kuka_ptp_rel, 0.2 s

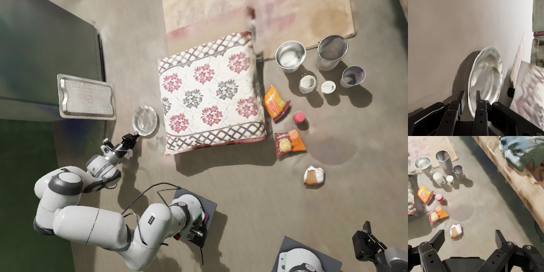R joints -4 -63 -7 -162 -3 126 -10, 349 -333 334, 46 -1 -89, 2 -100 2, 88. L joints 81 49 3 -112 -74 120 68, 236 761 -117, 80 -17 -58, 56 -12 82, 23. Camera 491 -58 961, -11 35 -93, 29 -88 -36

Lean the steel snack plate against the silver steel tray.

L: PTP_REL {A1 -0.01, A2 0.00, A3 0.03, A4 -0.03, A5 -0.02, A6 -0.05, A7 -0.01}
L: GRIP(23.7)
